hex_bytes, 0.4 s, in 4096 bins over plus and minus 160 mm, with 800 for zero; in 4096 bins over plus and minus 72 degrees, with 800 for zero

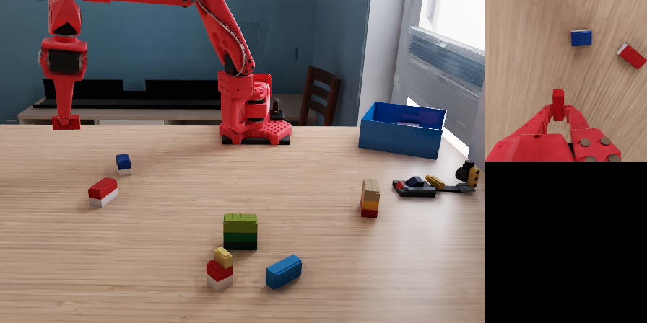R -215 171 533, -13 99 -6, 27 -3 -96, 10. Camera 245, 0 40 92, 100 0 0

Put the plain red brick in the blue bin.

C77C037757AE84D711F59
